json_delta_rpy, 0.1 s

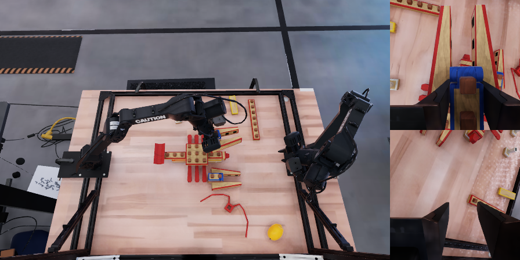R -19 -329 170, 33 45 -83, 79 35 51, 32. L 53 -61 199, -5 -44 -90, -98 -17 14, 31. Camera -301 15 1024, 42 0 -91, -1 -100 0

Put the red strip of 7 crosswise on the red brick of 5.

{"right": {"position": {"x": 5.4, "y": -2.2, "z": -0.6}, "rotation": {"roll": -0.2, "pitch": 0.8, "yaw": -0.7}, "grip": 0.39}, "left": {"position": {"x": 3.7, "y": -1.1, "z": -3.8}, "rotation": {"roll": 0.4, "pitch": -0.5, "yaw": -0.5}, "grip": 0.00}}
